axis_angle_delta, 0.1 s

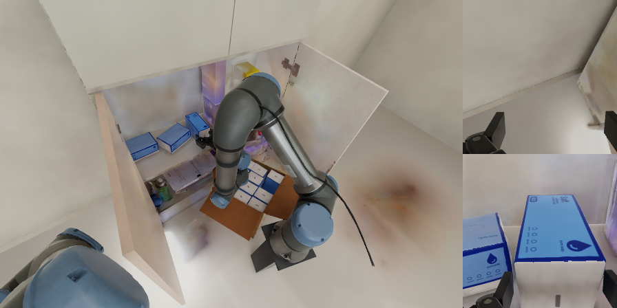R 582 -180 495, 89 32 -33, 34 -94 0, 79. L 374 441 869, 48 -1 -88, -2 -100 -1, 88. Camera -95 -18 1222, 56 -28 -78, -30 -95 13

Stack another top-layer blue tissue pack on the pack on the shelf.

right position: -0.3 -0.1 0.3; rotation: 0.95 -0.16 -0.26 0.1; gripper: 7.9
